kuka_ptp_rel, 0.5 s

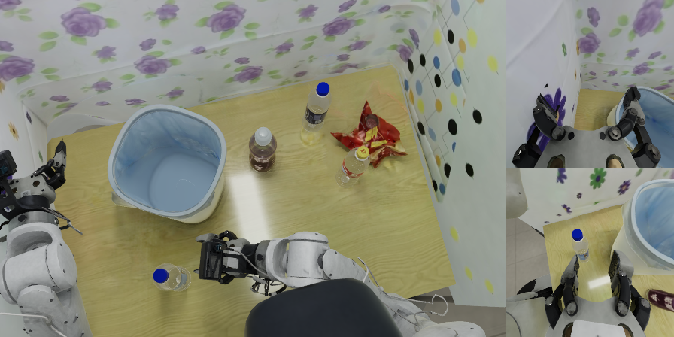R joints -74 -84 50 -129 -64 -19 70, 300 127 286, 31 85 -43, 94 -33 2, 59. L joints 58 -61 -99 -119 63 10 -71, 549 375 460, 96 7 -28, 8 -100 1, 120. Camera 197 38 1279, 25 -7 -97, -26 -96 0

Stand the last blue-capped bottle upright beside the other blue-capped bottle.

R: PTP_REL {A1 -0.92, A2 6.61, A3 7.62, A4 -3.90, A5 6.31, A6 0.63, A7 -0.50}
R: GRIP(63.1)
